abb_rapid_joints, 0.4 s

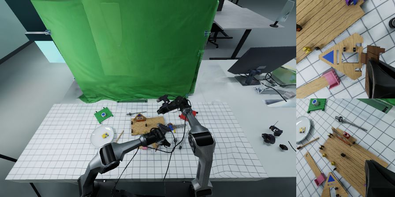R joints 10 117 -99 33 55 -44, 454 -101 162, 22 57 -79, 69 -67 -29, 0. L joints -61 122 -101 12 60 -34, 262 -111 82, 22 -13 -97, -52 -86 0, 4. Camera -58 -43 899, 65 2 -76, 2 -100 -1
T_ROB_R: MoveAbsJ [9.9,116.5,-98.5,33.2,55.3,-44.3], vmax, fine, tool0;
T_ROB_R: g_MoveTo 0.0;
T_ROB_L: MoveAbsJ [-60.6,122.3,-101.5,11.6,60.4,-34.3], vmax, fine, tool0;
T_ROB_L: g_MoveTo 4.0;

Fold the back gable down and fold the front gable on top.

T_ROB_R: MoveAbsJ [12.4,128.1,-110.4,39.9,58.5,-51.4], vmax, fine, tool0;
T_ROB_L: g_MoveTo 0.0;
